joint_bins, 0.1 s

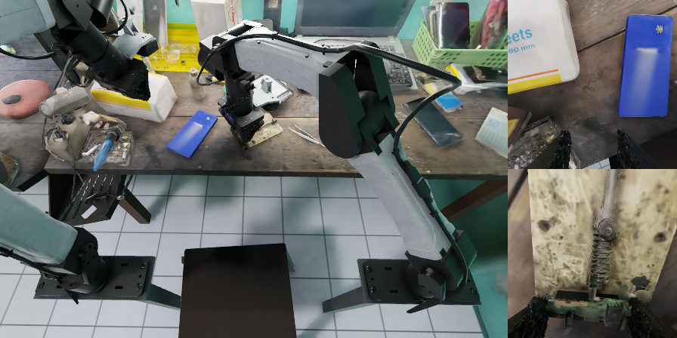R joints 45 147 132 -75 0 97, 351 39 24, 0 1 -100, -80 -60 -1, 54. L joints -6 93 78 -58 6 17, 354 255 151, 27 -13 -95, -42 -91 0, 32. Camera -82 0 567, 51 1 -86, 1 -100 0

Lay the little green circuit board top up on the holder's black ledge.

128 129 135 122 129 128 178 128 128 128 128 128 128 86
